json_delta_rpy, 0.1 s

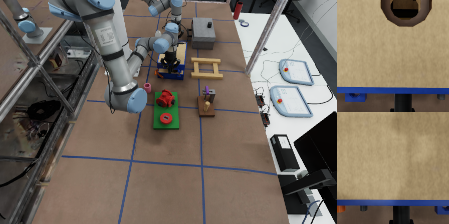R 381 -175 129, 0 0 -100, 100 -5 0, 22. L 400 185 128, -1 0 -100, -100 5 1, 22. Camera 421 -1147 986, -3 58 -82, 100 6 1

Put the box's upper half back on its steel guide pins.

{"right": {"position": {"x": 0.0, "y": 0.0, "z": -1.1}, "grip": 0.00}, "left": {"position": {"x": 0.0, "y": 0.0, "z": -1.0}, "grip": 0.00}}
